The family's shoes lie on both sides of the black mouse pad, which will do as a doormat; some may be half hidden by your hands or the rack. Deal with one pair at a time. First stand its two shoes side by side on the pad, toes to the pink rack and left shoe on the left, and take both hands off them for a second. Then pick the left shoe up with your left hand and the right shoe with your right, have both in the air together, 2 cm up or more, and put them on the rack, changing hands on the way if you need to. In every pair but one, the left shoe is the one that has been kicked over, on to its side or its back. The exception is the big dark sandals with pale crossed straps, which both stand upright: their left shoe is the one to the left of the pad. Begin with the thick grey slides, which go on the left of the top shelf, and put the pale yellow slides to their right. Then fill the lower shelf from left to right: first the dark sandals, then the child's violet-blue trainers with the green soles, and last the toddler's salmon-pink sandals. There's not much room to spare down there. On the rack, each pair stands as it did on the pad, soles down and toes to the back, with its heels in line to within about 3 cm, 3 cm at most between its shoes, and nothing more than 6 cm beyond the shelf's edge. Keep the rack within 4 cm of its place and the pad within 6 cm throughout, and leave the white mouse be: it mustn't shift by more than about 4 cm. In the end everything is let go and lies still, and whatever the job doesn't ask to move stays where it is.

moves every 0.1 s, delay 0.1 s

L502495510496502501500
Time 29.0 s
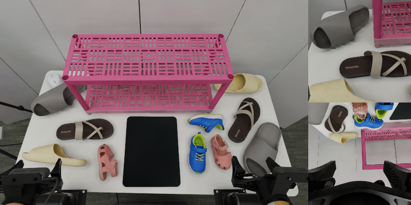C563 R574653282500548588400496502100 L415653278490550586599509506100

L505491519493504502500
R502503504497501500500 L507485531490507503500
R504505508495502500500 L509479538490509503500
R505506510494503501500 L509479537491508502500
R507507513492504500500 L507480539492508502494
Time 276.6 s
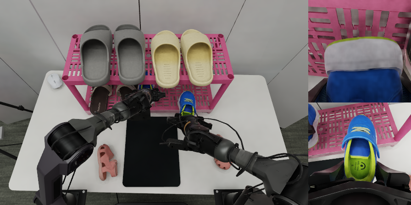C563 R532684329500579562599508489057 L492690359508579561401512498058

R500485511503500504490
R499485510503500504490
R499485509503500504490
R499485509503499504490
R498486508503499504490
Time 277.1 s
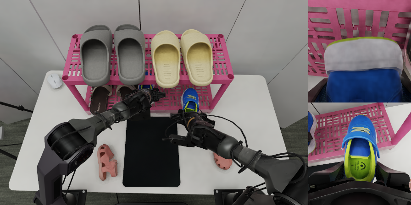C563 R535683332500578562599510487057 L492690359508579561401512498058

R496487507503499503490
R495487505503499503490
R494488504503499503490
R495489504503499503490
R495488504503499503490
R494488504503499503490
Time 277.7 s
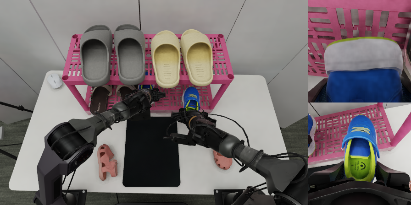C563 R536682333500578563599511487057 L492690359508579561401512498058

R495490503502499502490
R497494502
R498498500
hold
hold
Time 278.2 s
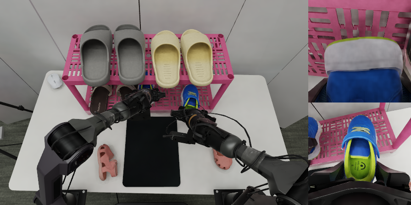C563 R535680334498577564598513488057 L492690359508579561401512498058

hold
L501510501500499501490
L501519501501499502490
L500524501
L500527500
L502524499
L503519499
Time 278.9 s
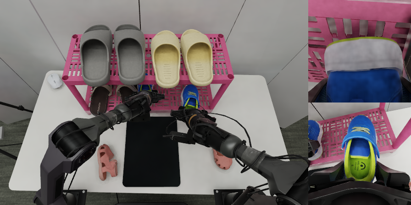C563 R535680334498577564598513488057 L491695360506578562401511497058

L503513499
L503510499
L503508499
L502507498
L502507498
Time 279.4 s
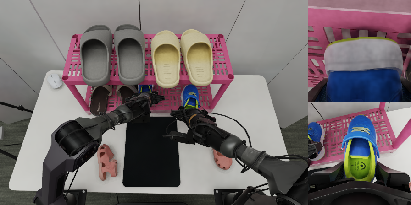C563 R535680334498577564598513488057 L491698360507578562401511497058

L502507498
L502506498499501501524
L501504499500501501524
L501502500500500500519
L500502500
L498493491
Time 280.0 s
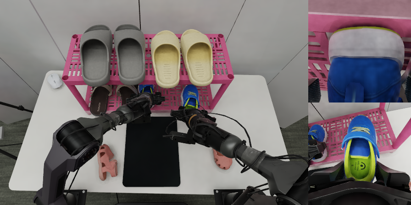C563 R535680334498577564598513488057 L492699360507578562401510498080

L497484483
L494473476499498499500
L492465474499496497500
L490466475499495497500
L481470477498491493500
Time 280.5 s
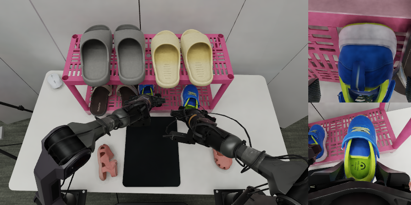C563 R535680334498577564598513488057 L492691353509578562401513497080

L473473477497487489500
L476482484497488490500
L473486487497485488500
L468488487497483486500
L462488486498481483500
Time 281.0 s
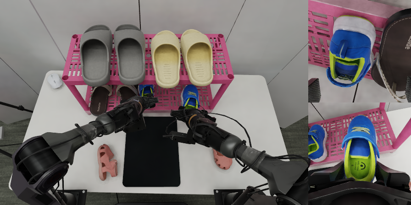C563 R535680334498577564598513488057 L484682345510579561404524484080

L462488486499481482500
L462489486500480481500
L462490486500480481500
L461491486501480481500
L461492486501481482500
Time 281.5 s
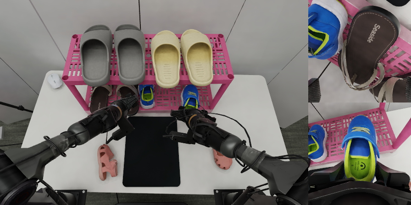C563 R535680334498577564598513488057 L468678339511577563420545459080

L460492485501480482500
L460492485502480483500
L462491485501479483500
L463491485501479484500
L466489487501478486500
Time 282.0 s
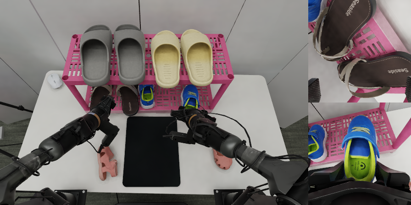C563 R535680334498577564598513488057 L452676333510574567446561442080

L468488489500477486500
R493503508499499500490 L470487492498476487500
R485506516499497500490 L469487493497475488500
R477512525498495499490 L471488495496476489500
R475517529497495498490 L474485498497478489500
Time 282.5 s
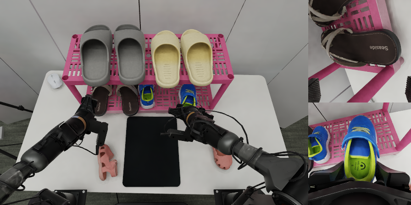C563 R531680337496577564598514489057 L440671329502573568476566429080

R479517526497496498490 L479485500498482491500
R480518526497495499490 L481485500498483492500
R480520527497495499490 L481486501498484492500
R480520527497495499490 L482486501498485492500
R484517521498496499490 L486488500499488494500
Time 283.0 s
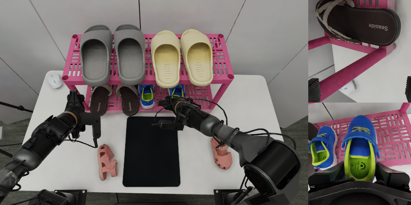C563 R521686350493579561599512496057 L431667329493576564502565424080

R487514517499497500490 L488489500499490495500
R490513515 L489490500499490495500
R491511514499498500490 L490491500499491495500
R493510512 L491492499499492496500
R494510510499498499490 L493493499499493496500
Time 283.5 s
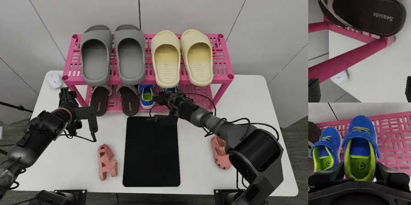C563 R516689355491579560599512499057 L428664330490578562511563423080

R495509508 L493494500500494496500
R496509508 L494494500500494497500
R496509508499498500490 L494494500500495497500
R496509508 L494493500500495497500
R498508506 L495495500500495497500
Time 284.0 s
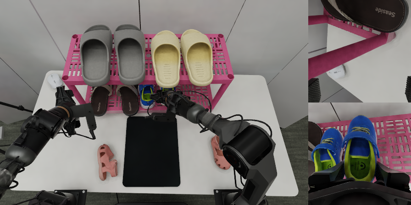C563 R513691359490579560599512501057 L426663330489578561517562424080

R499506503 L497495500500497498500
R500505502 L498496500500497498500
R501505502 L498496500500498498500
R501505502 L498497500
R501506501 L498497500
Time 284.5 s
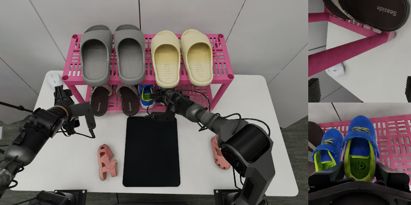C563 R513692360489579560599512502057 L425663330489578561519562424080

R501504501 L499497500
R500502501 L499498500
R500501500
hold
hold
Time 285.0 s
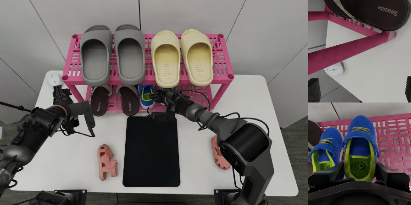C563 R513693360489580559599512502057 L425662330489579561521562424080

hold
R496507500500498499490
R492514500501496498490
R492518500501496498490
R493517499501497498490
R496514498
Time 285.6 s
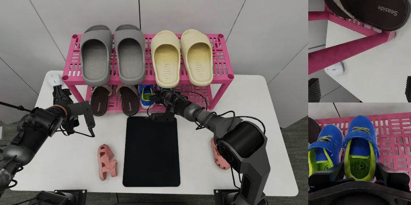C563 R512697361489579560599511504057 L425662330489579561521562424080

R497513496
R498509496
R499506496
R499504495
R499504495
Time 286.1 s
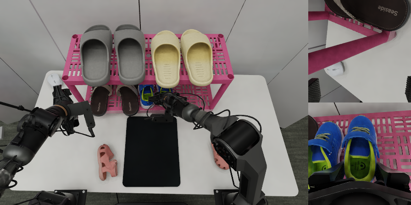C563 R512700361489579560599510505057 L425662330489579561521562424080

R499504495
R499504495
R499503496499500499519
R500502498500500499519
R500501499500500500515
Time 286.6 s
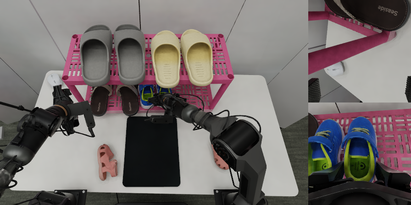C563 R511700360489579560599510506067 L425662330489579561521562424080

R501501500
R503492491
R505482483
R506476473498501502500
R506473466497503504500
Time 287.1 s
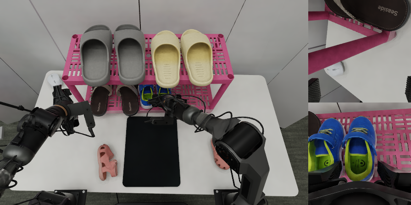C563 R511696356487579560599512507075 L425662330489579561521562424080

R507479469497503504500
R502498469494505509500
R498515469491506514500
R496516476492506513500
R488518479492506515500
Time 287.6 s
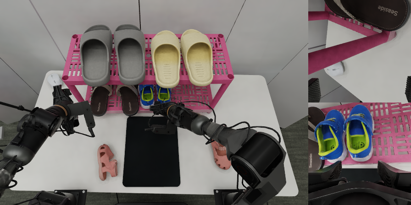C563 R512696344482582555598521500075 L425662330489579561521562424080

R481519480491507518500
R484516484493506515500
R482519482491507515500
R480523479488508516500
R476522474486508519494
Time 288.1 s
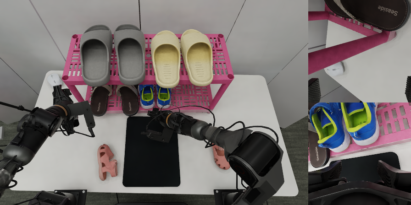C563 R506702337470582548591540489075 L425662330489579561521562424080

R475519471485509520494
R476512469484510520492
R477507468484511520495
R478504467483510519493
R479503466483509518495
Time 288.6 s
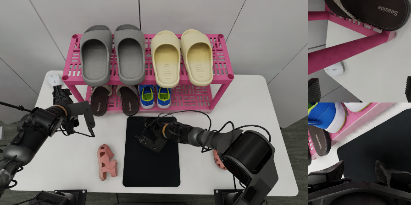C563 R497708325454580538575558468064 L425662330489579561521562424080

R481502467482509518493
R483501468482509518495
R484500468481509517493
R485501469481508517495
R487502469480508516494
